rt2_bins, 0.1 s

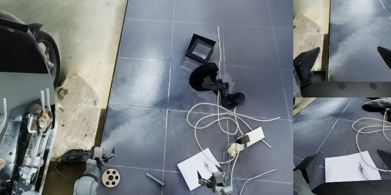R 297 -326 406, 78 22 -58, 27 -96 0, 101. L 423 213 396, 80 -13 -59, -16 -99 -1, 101. Camera 79 -36 1670, 45 1 -89, -1 -100 -2

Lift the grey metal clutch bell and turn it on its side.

0 128 137 127 126 130 133 101 128 129 130 134 124 123 102
